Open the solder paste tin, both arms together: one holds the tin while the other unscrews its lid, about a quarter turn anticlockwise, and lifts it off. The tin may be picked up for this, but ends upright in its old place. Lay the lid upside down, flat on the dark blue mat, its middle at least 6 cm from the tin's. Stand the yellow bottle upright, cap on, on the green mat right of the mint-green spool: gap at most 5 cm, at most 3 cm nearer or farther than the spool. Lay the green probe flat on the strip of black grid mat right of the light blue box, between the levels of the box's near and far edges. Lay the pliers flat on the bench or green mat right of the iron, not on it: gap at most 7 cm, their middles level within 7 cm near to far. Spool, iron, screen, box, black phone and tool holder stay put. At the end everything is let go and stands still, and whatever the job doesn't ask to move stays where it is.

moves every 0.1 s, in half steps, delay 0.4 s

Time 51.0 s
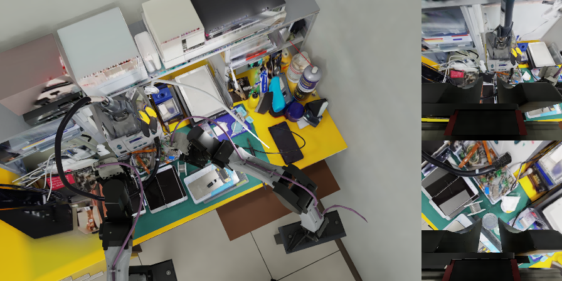C575 R480851333437576514523501597041 L426797315467536587594502535034

R506498511 L502486505
R506498511 L502486505
R505500509 L502486505
R502498505 L502486505
L500490504
L499494502
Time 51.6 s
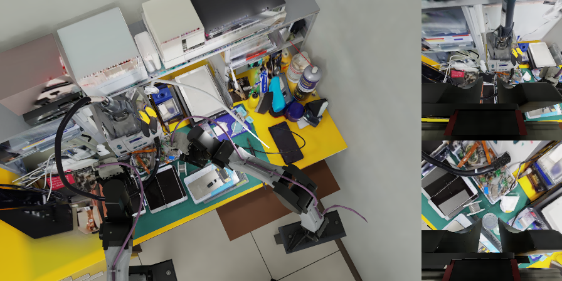C575 R481851333437576515524500597041 L425797315467536587594502535034

hold
hold
R496520505
R494540508
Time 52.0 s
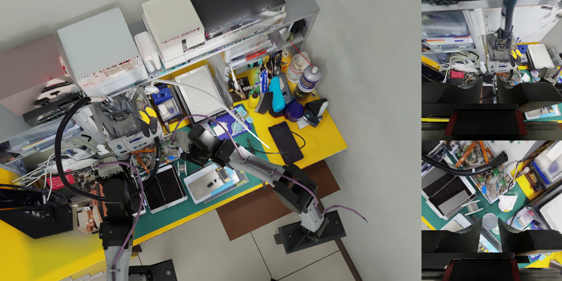C575 R481851334437576516524500597041 L426796316466536587593501536034

R494552508
R502558501
R507554494495498496490
R508550491495498496490
R509548489495498496490
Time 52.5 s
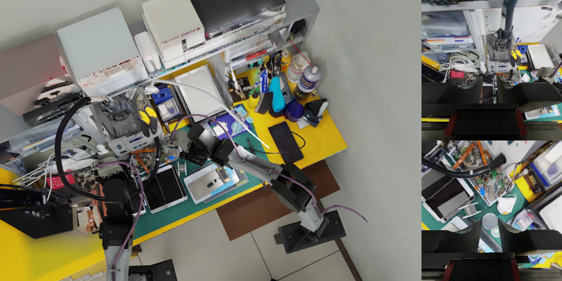C575 R480853336436575517525500597041 L425795316466536587593501536034

R509546489495498496490
R512538488495498496490
R513530486495498496490
R512522488495498496514
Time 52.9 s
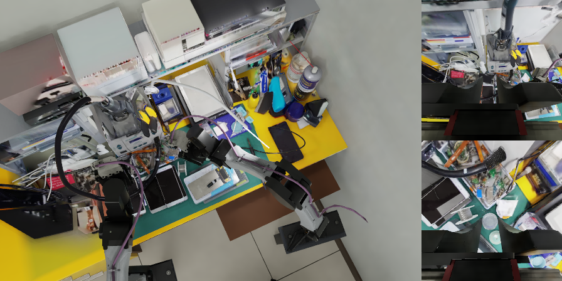C575 R479859338436575517525500597041 L425795316466536587593501536034

R512520488495498496507
R510520487495498496506
R510518487
R509518489
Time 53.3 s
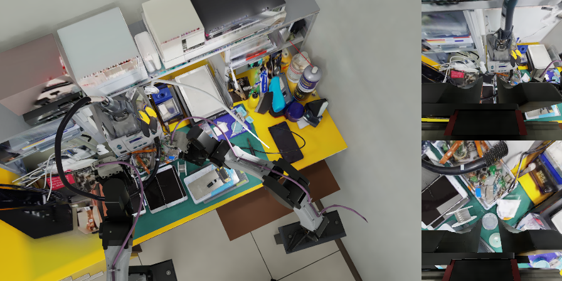C575 R479861338436575517525500597041 L425795316466536587593501536034

R509518489
R510518487
R515494487
R520472485
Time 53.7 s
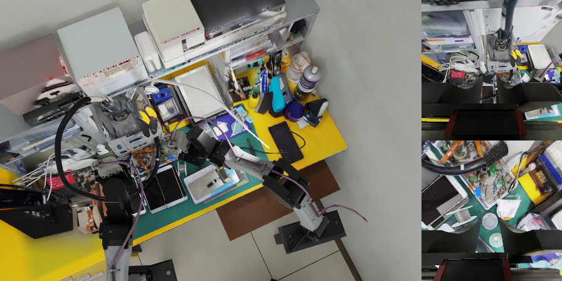C575 R479861338436575517525500597047 L425795316466536587593501536034

R528446480499504502500 L502502505
R530416480505510509500 L503504508
R546410465510520517500 L507506518502496501495
R560426452511530520500 L510506528504494500495
R558460453507530514500 L507504525504494500500
R561476450504532511504 L503508528504492502500
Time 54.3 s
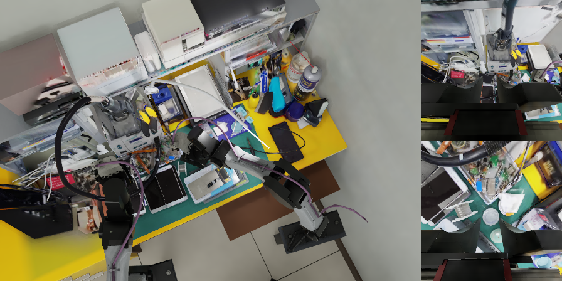C575 R482861336439578515526501597047 L426796316466536587593501536034

R565480450505536513500 L507506534506492501500
R566480454506534511500 L507508534504492502500
R571476468507532514500 L506508531502490501500
R581480479508532517500 L505502533506490501500
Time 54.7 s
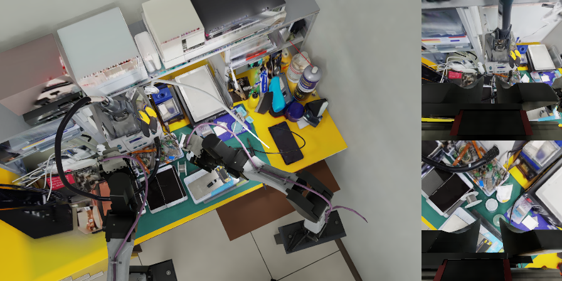C575 R489849331434569528537498593048 L427798320465536586593501537030

R593486482505532518500 L506502535506490501500
R593486497504526517505 L505506533506490501495
R591486511501522518505 L507506534506490502495
R594488524501520518500 L505506533506490502500
